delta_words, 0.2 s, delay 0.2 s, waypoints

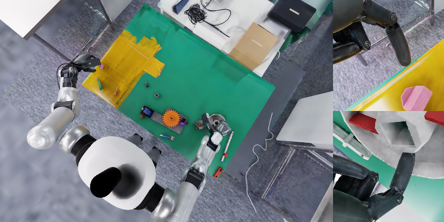R 354 1078 53, 16 98 9, 85 -18 50, 43, tips 82 126 66, 56 139 146, 33 96 74, 11 104 76, -12 113 68. L -485 1036 458, 38 92 -1, -20 8 -98, 55, tips 54 -119 103, 2 -149 153, -10 -96 73, -31 -98 75, -50 -97 68. Camera 1117, 1 99 13, 100 -1 0

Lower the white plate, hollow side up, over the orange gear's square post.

R right 1 up 8 near 2 cw 1 close 14t500500500 L left 1 tipaway 0 open 3t499499499i500501500
